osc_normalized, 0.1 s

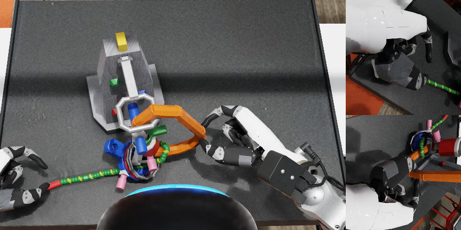R 310 -57 114, 12 93 -34, 99 -11 5, 17, tips 5 86 180, -5 120 178, -14 82 116, -32 84 115, -51 89 116. L 254 204 71, 16 -89 -43, -98 -18 0, 25, tips -3 -77 183, -12 -120 178, -21 -81 116, -38 -83 114, -56 -87 113. Camera 2 17 861, 42 -3 -91, -1 -100 3

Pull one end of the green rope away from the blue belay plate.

[0.000, 0.000, 0.000, 0.000, 0.000, 0.000, 0.58, 0.000, 0.000, 0.000, 0.000, 0.000, 0.000, 0.000, 0.000, 0.000, 0.000, 0.000, 0.000, 0.000, 0.000, 0.000, 0.000, 0.000, 0.000, 0.000, 0.000, 0.000, 0.34, 0.000, 0.000, 0.000, 0.000, 0.000, 0.000, 0.000, 0.000, 0.000, 0.000, 0.000, 0.000, 0.000, 0.000, 0.000]
